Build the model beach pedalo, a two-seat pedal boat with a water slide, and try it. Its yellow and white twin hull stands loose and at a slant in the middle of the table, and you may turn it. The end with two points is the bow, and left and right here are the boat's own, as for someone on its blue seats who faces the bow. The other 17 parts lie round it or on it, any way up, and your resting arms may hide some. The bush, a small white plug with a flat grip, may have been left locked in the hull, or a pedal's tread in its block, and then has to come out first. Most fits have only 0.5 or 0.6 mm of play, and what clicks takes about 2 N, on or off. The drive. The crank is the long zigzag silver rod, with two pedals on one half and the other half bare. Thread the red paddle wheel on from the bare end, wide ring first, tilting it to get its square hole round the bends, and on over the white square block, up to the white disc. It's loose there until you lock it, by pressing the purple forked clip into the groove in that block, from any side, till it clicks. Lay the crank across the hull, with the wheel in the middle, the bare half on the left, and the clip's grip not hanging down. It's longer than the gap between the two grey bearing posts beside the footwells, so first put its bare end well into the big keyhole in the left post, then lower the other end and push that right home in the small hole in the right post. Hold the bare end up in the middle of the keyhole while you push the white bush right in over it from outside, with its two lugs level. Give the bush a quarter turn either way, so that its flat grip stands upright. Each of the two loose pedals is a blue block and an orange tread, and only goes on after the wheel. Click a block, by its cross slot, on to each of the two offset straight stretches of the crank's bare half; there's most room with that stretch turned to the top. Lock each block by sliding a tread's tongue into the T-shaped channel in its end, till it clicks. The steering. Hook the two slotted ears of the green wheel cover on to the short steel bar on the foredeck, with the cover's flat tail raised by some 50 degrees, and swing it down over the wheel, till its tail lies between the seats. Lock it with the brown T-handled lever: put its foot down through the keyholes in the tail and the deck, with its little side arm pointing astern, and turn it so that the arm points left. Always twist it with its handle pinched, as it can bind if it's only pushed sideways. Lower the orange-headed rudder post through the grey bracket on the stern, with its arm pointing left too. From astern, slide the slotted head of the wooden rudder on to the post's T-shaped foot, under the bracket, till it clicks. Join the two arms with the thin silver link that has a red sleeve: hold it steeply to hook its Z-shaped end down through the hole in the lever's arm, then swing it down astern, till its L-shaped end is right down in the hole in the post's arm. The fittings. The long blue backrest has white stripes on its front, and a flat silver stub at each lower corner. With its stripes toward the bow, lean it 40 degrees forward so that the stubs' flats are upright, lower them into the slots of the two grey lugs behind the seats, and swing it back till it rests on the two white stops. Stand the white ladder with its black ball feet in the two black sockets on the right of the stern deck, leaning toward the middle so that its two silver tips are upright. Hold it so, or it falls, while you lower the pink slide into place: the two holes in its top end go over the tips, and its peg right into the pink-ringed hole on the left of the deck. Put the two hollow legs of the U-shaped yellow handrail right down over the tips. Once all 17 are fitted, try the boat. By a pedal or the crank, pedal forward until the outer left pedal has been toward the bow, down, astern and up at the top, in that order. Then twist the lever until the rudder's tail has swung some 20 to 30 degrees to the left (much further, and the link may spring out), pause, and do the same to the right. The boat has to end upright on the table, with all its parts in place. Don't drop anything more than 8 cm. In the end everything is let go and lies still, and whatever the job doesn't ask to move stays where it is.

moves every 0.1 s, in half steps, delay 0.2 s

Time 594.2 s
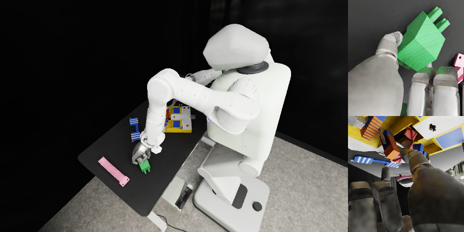C548 R490707459466590475594535500034e600644489 L456722354514596477413501450061e493596371

L500500500500500500475
L500500500500500500475
L500500500500500500488
L500500500500500500488
L500500500500500500488
